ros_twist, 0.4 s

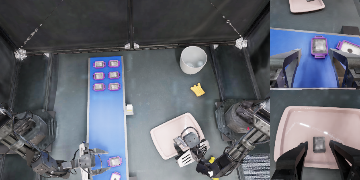R -86 -185 34, 64 35 -69, 46 -89 -2, 41. L -147 133 59, 12 -83 -54, -99 -14 -1, 52. Camera -238 21 1019, 39 -2 -92, -6 -100 0

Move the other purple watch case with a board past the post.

right_twist: {linear: {x: 0.000, y: 0.000, z: 0.000}, angular: {x: 0.00, y: 0.00, z: 0.00}}
right_gripper: {position: 0.041}
left_twist: {linear: {x: 0.001, y: -0.001, z: 0.000}, angular: {x: 0.00, y: 0.00, z: 0.00}}
left_gripper: {position: 0.053}
